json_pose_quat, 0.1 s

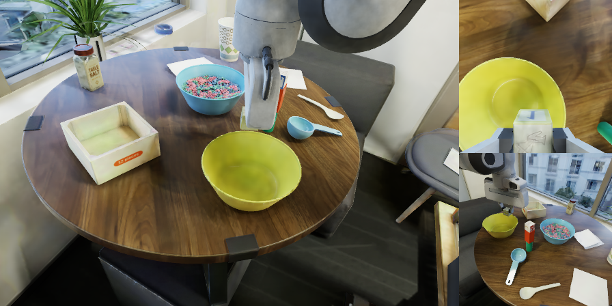R 556 153 142, -1 0 -100, 49 -87 -1, 28. Camera 404 527 410, 33 -66 -67, -85 -51 9
{"arm": {"position": [0.556, 0.153, 0.142], "rotation": [0.003, -0.967, -0.256, 0.005], "gripper": 0.028}}

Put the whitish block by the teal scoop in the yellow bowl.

{"arm": {"position": [0.551, 0.173, 0.098], "rotation": [0.001, -0.969, -0.247, 0.002], "gripper": 0.023}}
